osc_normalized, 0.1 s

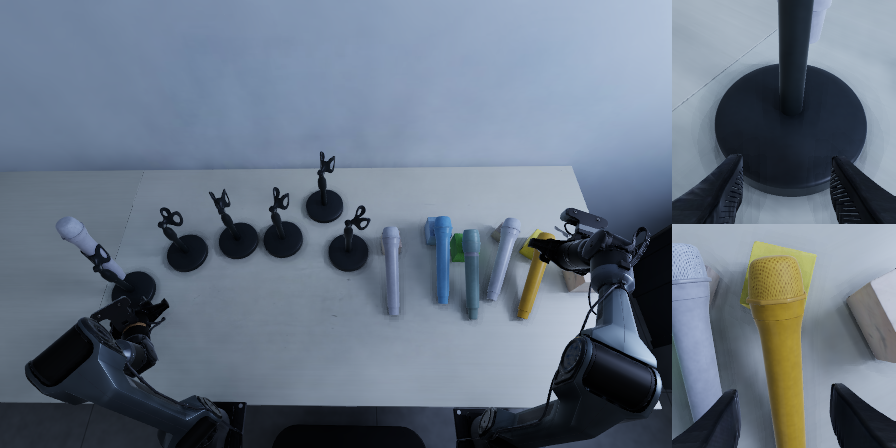R 367 -482 153, 34 -11 -93, -40 -92 -4, 51. L 267 557 43, 67 51 -54, 60 -80 -2, 48. Camera 4 1 967, 48 4 -87, 2 -100 -3

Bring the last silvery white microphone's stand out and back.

[0.000, 0.000, 0.000, 0.000, 0.000, 0.000, -0.05, 0.009, 0.007, -0.003, 0.002, 0.005, -0.002, 0.04]
